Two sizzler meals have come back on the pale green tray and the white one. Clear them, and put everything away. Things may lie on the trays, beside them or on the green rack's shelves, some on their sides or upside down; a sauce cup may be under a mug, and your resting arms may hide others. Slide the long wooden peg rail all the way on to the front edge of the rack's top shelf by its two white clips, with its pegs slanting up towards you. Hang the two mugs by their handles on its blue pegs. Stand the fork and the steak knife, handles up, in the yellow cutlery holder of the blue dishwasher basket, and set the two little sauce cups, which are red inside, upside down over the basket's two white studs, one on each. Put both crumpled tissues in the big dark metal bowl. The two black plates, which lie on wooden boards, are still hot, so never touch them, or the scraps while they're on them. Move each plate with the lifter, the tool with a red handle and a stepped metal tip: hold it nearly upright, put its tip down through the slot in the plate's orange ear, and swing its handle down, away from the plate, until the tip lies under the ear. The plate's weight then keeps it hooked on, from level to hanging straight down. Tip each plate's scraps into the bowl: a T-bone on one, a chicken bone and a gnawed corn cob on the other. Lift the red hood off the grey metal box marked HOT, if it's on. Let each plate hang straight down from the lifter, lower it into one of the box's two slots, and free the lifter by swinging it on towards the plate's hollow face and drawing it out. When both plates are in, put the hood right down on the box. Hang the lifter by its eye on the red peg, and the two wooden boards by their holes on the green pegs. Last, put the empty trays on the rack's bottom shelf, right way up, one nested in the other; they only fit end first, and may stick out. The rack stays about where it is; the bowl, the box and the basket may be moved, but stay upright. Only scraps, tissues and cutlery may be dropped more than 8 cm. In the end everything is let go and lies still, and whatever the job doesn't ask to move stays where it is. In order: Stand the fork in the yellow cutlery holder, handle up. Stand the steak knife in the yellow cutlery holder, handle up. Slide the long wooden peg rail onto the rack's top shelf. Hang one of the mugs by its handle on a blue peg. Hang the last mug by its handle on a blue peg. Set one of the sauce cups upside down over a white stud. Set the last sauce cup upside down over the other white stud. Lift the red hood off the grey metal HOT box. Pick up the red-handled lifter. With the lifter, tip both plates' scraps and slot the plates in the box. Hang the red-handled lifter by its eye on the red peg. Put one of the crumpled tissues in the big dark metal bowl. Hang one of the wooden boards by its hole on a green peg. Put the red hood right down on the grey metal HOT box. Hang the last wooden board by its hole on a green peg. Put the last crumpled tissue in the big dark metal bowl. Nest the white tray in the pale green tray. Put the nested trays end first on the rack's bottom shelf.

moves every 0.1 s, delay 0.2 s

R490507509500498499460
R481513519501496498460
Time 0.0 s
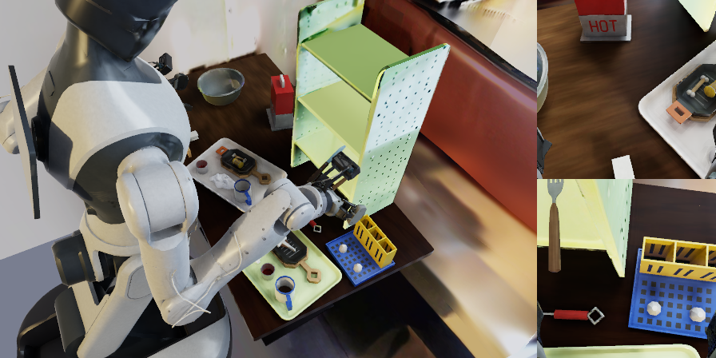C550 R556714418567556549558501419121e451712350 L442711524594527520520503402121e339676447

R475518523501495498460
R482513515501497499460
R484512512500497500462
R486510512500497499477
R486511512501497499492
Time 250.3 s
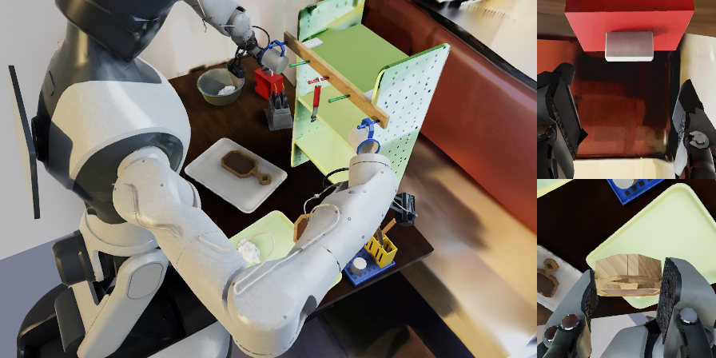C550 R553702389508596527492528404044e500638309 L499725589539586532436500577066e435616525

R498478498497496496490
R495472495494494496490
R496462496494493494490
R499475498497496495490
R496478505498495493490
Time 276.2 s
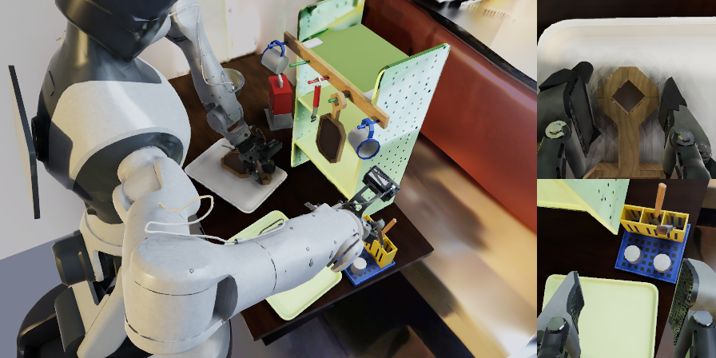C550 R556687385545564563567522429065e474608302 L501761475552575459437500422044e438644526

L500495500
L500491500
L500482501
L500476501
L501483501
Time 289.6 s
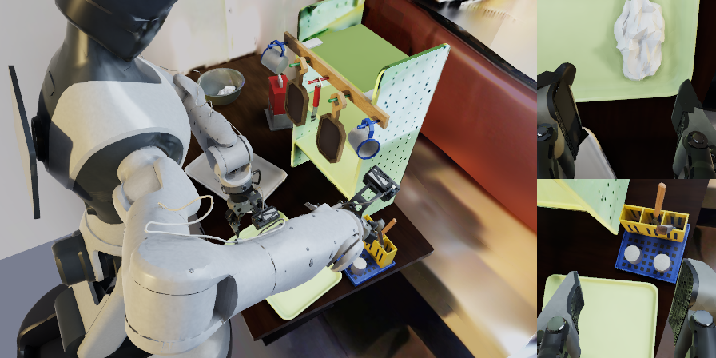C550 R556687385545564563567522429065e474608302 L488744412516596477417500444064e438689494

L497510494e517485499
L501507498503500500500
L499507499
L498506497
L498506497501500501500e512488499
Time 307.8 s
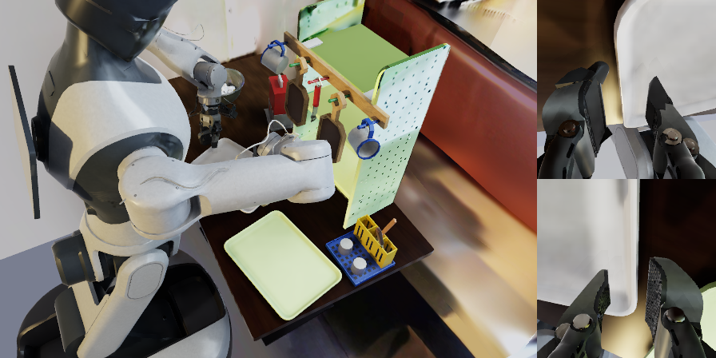C550 R497759453481597514576523439026e521648384 L450760512497591459576476440025e391652539

R499507501 L500505497
R500504500500500499474 L500502499500501500475
R501502500500500499474 L500501500500501500475
R500501500500500500486 L501500500500500499487
R498499502501500501494 L502499498499500499495
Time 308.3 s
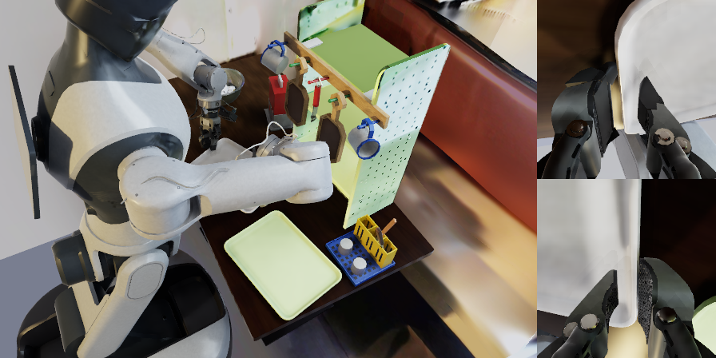C550 R497762453482597514576523439010e520649385 L450762511496591459576476439009e392653539

R498499502501500501494 L502498497499500499495
R498500502501500500494 L502498498500500499495
R498500502 L502498497
R498499502 L502499497
R498499502 L502499497
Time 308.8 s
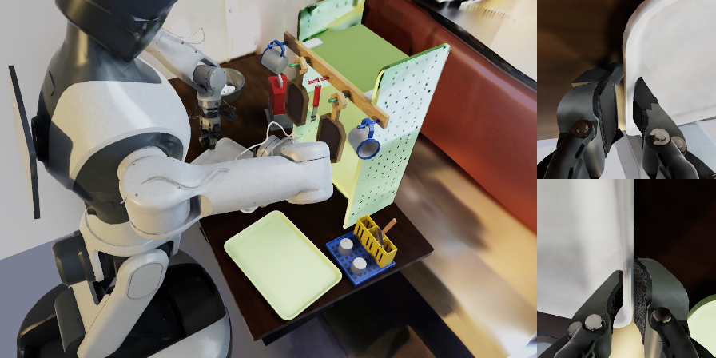C550 R497762452482597514576522439007e520649384 L450762511496591460576476439005e392653539

R498500502 L502498498
R498500502 L502498498
R498499502 L502499498
R498499502 L502499498
R498500502 L502498498
R498500502 L502498498
R498499502 L502499498
R498499502 L502499498
R498500502 L502498498
R498500502 L502498498
R498499502 L502499498
R498499502 L502499498
R498500502 L502498498
R498500502 L502498498
R498499502 L502498498
R498499502 L502499497
R498500502 L502499497
R498500502 L502498498
R498499502 L502498498
R498499502 L502499498
R498500502 L502499498
R498500502 L502498498
R499491501 L502490497
R499483500 L503483496
R503472494 L508472490499501499495
R506466487 L512466484499502499495
R509475477501502500494 L518475476499503499495
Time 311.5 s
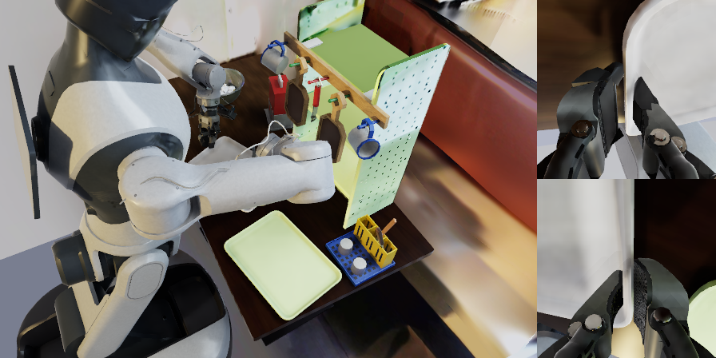C550 R497758451482597514576522438007e521647382 L449758510496591460576477439005e391652539

R511486471e506492462 L520486470499503499495
R510493472501502501494e505497465 L518492470499503499495
R509495472501503501494 L518495471499503499495
R510497469501503500494 L519497469499503499495
R509498471 L517497470499503499495
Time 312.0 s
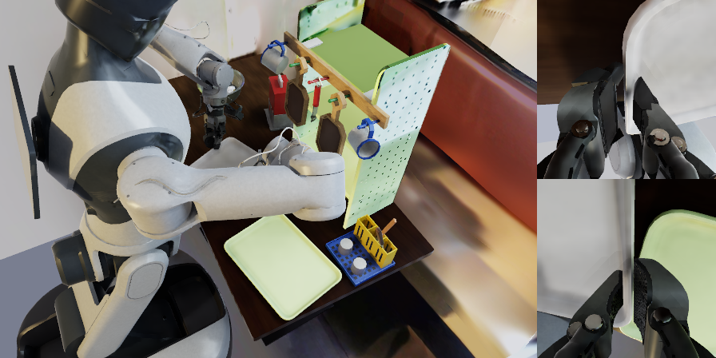C550 R502750438483597514574523436007e524640367 L456750499494591460574477437005e395651540

R509499471500502501494 L517497469499503499495
R510499469500502500494 L519498467499503499495e527503496
R509498471501502500494e495501466 L517498469499503499495e527501496
R508498472501502501494e494502464 L517497471500503499495
R509498470501503501494 L518498469500503499495
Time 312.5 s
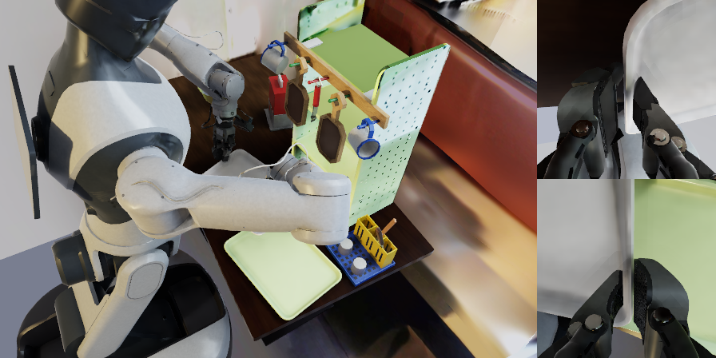C550 R507750422484598514571522433007e523638353 L465750485493591460571476434005e405655538

R508499472501503501494 L517498470499503499495
R509498472 L517498470499503500495
R510498469501502500494 L518498468e532499489
R509498472501503500494 L518498469499502499495e531496489
R508498472501503501494e485503468 L517497471500504499495
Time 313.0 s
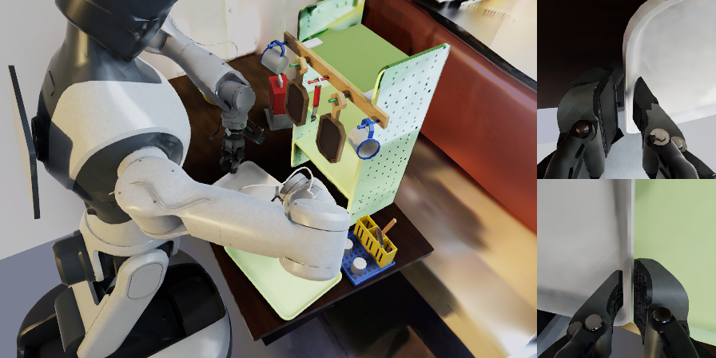C550 R513751406484598515569522431007e519637337 L472750471491591460569477431005e418658534

R510498470501503501494e482505466 L518498468499504499495
R509498473501503500494 L517498470499503499495
R510498473501503500494 L517498470e530495483
R511498470 L518498467499502500495e534491480
R510498473502503500494 L518497471500504499495
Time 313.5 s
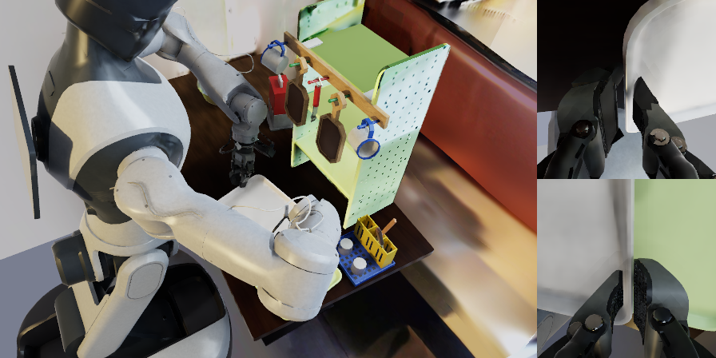C550 R518751391485598516566522428007e512638322 L480750457490591460566476428005e431659527

R510498473502503500494 L518498470500504499495
R511498470501503500494 L518498467
R511499472501503500494 L517498469499502499495e528490475
R510506475501503500494e482511484 L516505471499502499495e528489473
R509511479502503500494 L516510476500503499495
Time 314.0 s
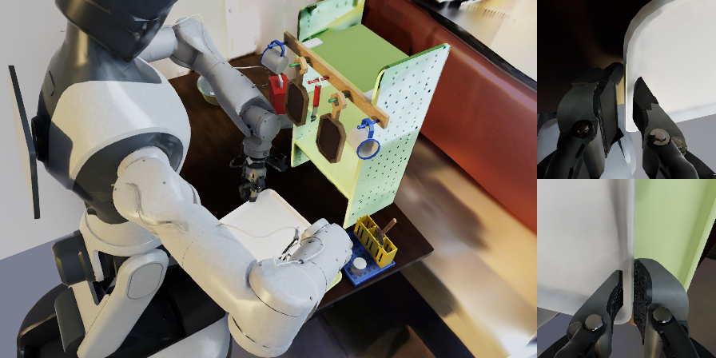C550 R523751374485598516563522425007e502640311 L489750442488591461563476426005e445659516

R506512481 L512511477
R503508488 L508507483
R501510495 L504509490499501500495e511495485
R500512499 L503511494e510494487
R499512501 L502510496
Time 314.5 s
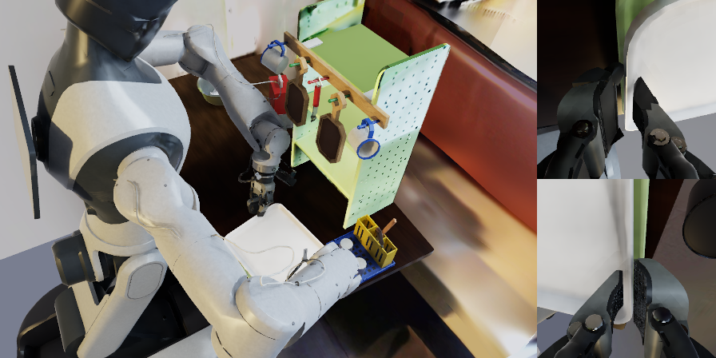C550 R527755364486597517560522424006e497643306 L494755433488591461561476424005e453658506

R499506501 L501505496
R498502502500500501519 L500501496499501500520
R498500502500500501519 L501499497499501499520
R499500502500500500515 L501499498500500499515
hold
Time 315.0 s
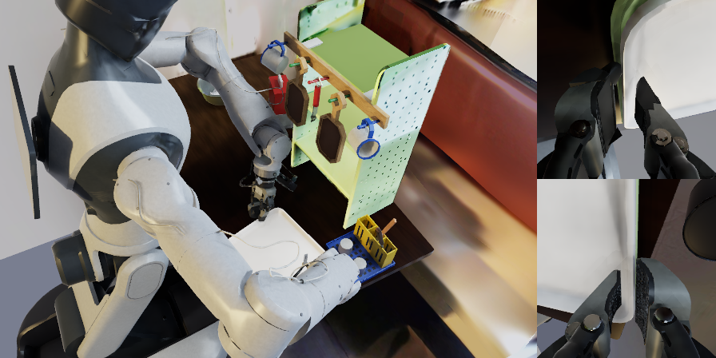C550 R527759364486597518560523423015e500643308 L495759431487591461560476424015e456657502

Le502496498
Le502496498
L501500502
R501500499 L501501503
R502500498 L502501505
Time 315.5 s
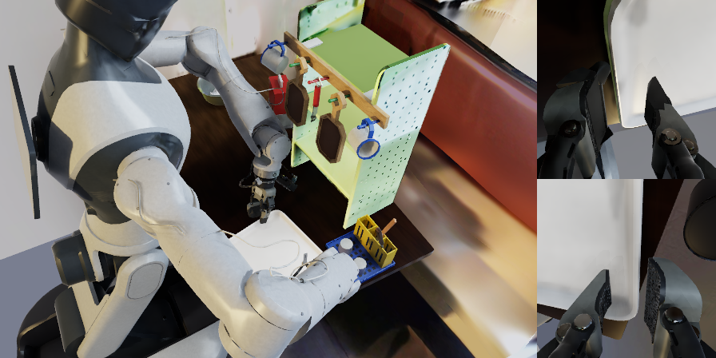C550 R527759364486597518560523423024e500643308 L495758431488591461560475424023e456656502

R501503499 L501504504
R501505499 L501506502
R499507500 L500507499e504498493
R499507500 L499507498e505497492
R498506500 L500505501
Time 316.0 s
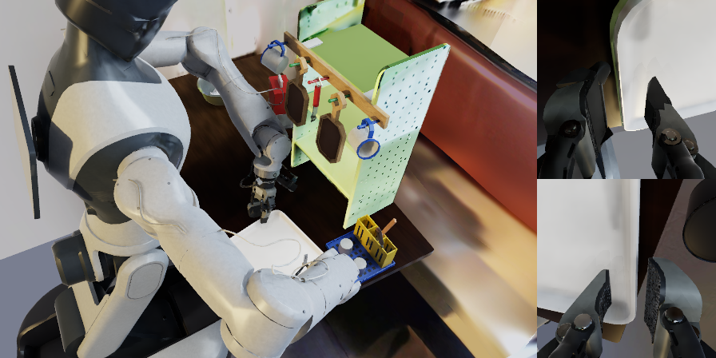C550 R527760364486597518560523423024e500643309 L495760431488591460560475424023e456656502

R499503499500500501475 L501503502501500500476
R499501499500500501475 L501501501500500500476
R499501499500500500487 L501500500500500500488
R499500501500499500492 L501499498499500500493
R499500501500499500492 L501499498499500500493
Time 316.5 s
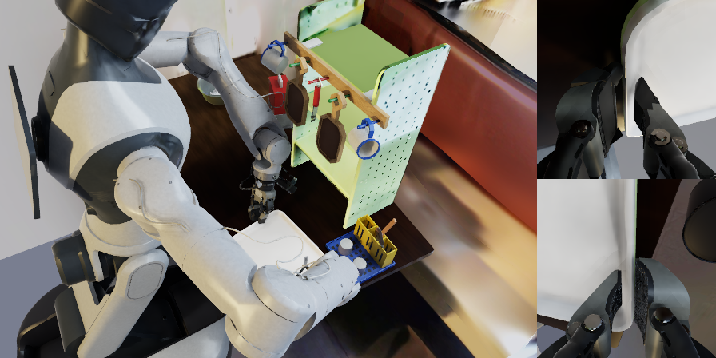C550 R527762364486597518560523423008e502643310 L495762432487591461560476424007e457656500

R498500501501500500492 L501499498500500500493
R498500501 L501499498
R498500501 L501499498
L501499498
L501499498
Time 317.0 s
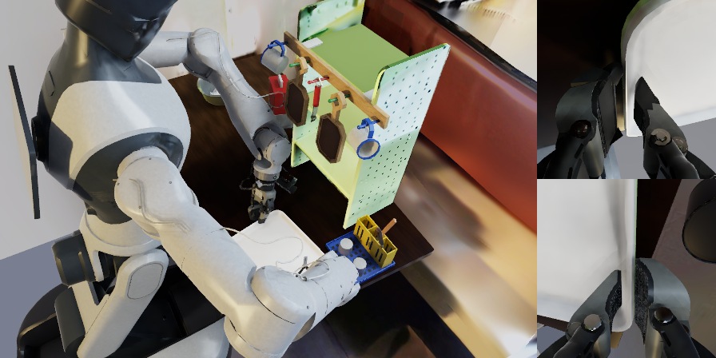C550 R527762364486597518560523423008e501643310 L495762432487591461560476424007e457656500

L501499498
L501499498
L501499498
L501499498
R500489502500497501492 L497488496499498499493
R502477503500495501492 L494477494499496499493
R509481507501490500492 L487480490499490500493
R514489511502485499492 L481488486499485499493
R514495512501482499492 L474494480498484500493e488506516
R513497512500482500492 L473495478498484501494e492505509
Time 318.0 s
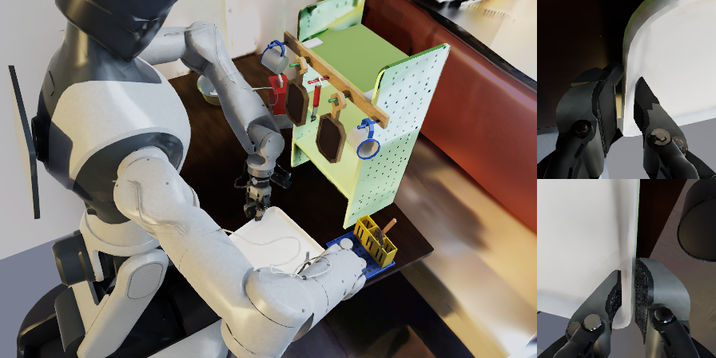C550 R529756365483597516568523430009e501642310 L491756430493592461568476431007e454655506

R511498514500483500492 L474496477499484500494
R510498515500483500492e516500519 L475496476498484500494
R508498516500482500492e514502519 L477496475498484500494
R508499517501482500492 L479496475498484500494
R506501518501483500492 L480498473498484500494
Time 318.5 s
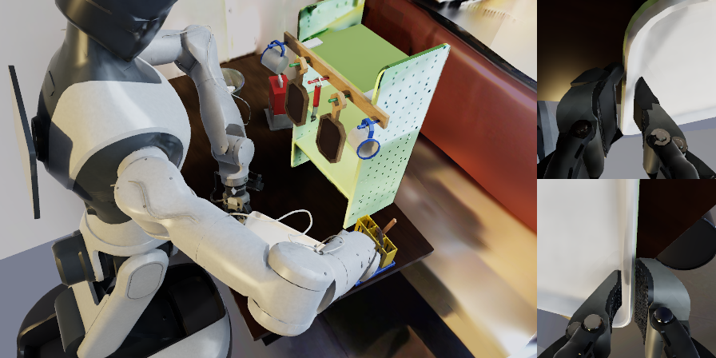C550 R534755370480597510586523454008e510640320 L479756420505592461586476455006e449661510

R505502519500483500492 L481500473498484500494
R502511514500488501492 L486509479498490500494
R500518510501493501492 L493515486499495500494
R499516505501497500492 L498514493
R498507504500498500517 L500505496499499500519
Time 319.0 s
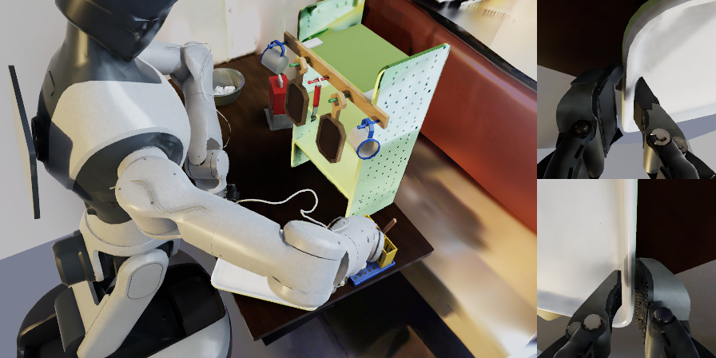C550 R537757376478597505595523477008e516641329 L470757410515591462594475478006e446671507

R499501504500499501517 L502501498499500500519
R500499503501500501514 L502500500500500499514
Re499503497 L502500500
hold
hold
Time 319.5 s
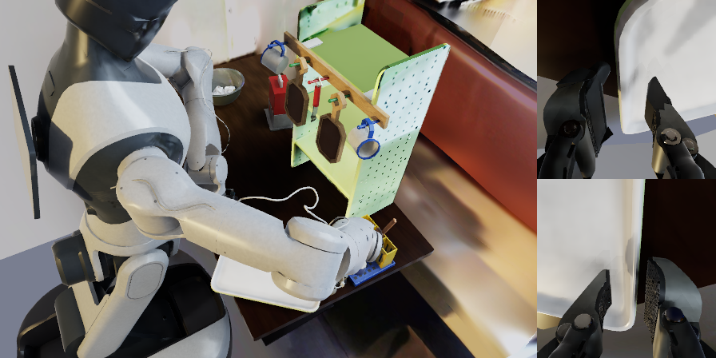C550 R537761378477597505595523480024e518643332 L470761408516591462595475480023e445674505

hold
R504486498 L498486507
R507471498 L495473512
R507477501 L499480509
R504491503 L501493503
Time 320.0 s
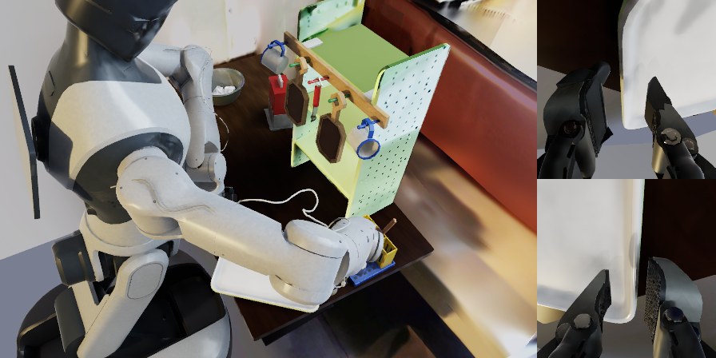C550 R537758377476597504595524480025e517642331 L469757410516591462595475480023e445673507

hold
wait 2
R500499501500500500494 L504491506498494504496
R500499500500499499494 L509483512496489508500
R499499501500499499495 L516488511495486509500
L517497507495485509500
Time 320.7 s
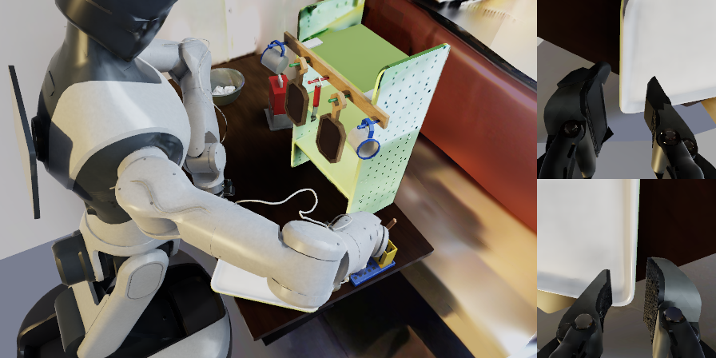C550 R539754378477597505595523480022e516640329 L469752412514591461597479485022e444670511

R499499501500500499500 L515502504495484509500
R499498501501499498500 L513502503495484509500
R498498501501498497500 L511501503494485509500
R497498501501499497500 L509501503494485510500
R496497503501498497500 L508502503494484510500
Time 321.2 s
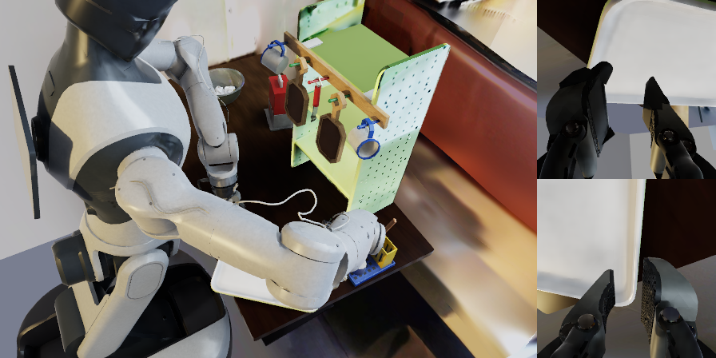C550 R538753378480598505596521482019e515640328 L476750415510589455599496513020e440671514

R496496503501498496500 L507501502494484509500
R496495504502497496500 L505501502494485509500
R495495504502497495500 L504500501494485510500
R493498504502497494500 L505501502494485510500
R490500505503496494500 L505501503494485510500
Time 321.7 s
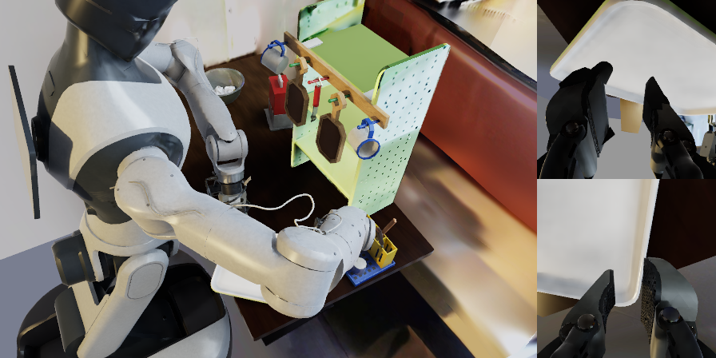C550 R536752380486599506598514487019e513639324 L479750415507585448591516539020e436675515

R489501506503495493500 L506501505494484510500
R488500507502495493500 L507501506494485510500
R486501508503495492500 L508501507495485510500e481517498
R486502509503494491500 L509501508495484510500e479520496
R482503509503493490500 L509502508494484510500
